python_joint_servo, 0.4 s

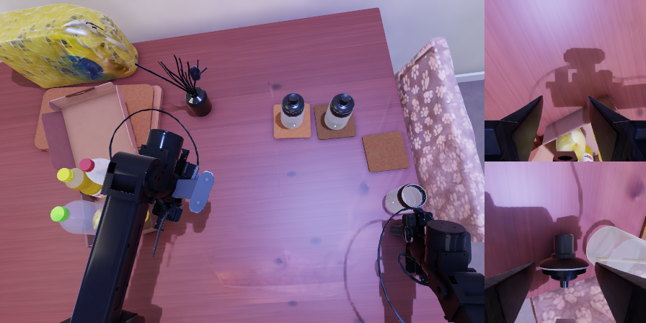R joints -1 85 45 -24 2 83, 328 -313 34, 44 -4 -90, 90 12 43, 68. L joints -14 125 128 -92 1 95, 405 214 170, 3 0 -100, -95 30 -3, 50. Camera 298 -5 851, 25 12 -96, 1 -99 -12
right.servo_j([-0.017, 1.491, 0.784, -0.417, 0.039, 1.446])
right.gripper.move(0.068)
left.servo_j([-0.237, 2.177, 2.234, -1.609, 0.015, 1.663])
left.gripper.move(0.050)

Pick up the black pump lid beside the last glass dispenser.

right.servo_j([-0.017, 1.508, 0.774, -0.391, 0.039, 1.436])
right.gripper.move(0.067)
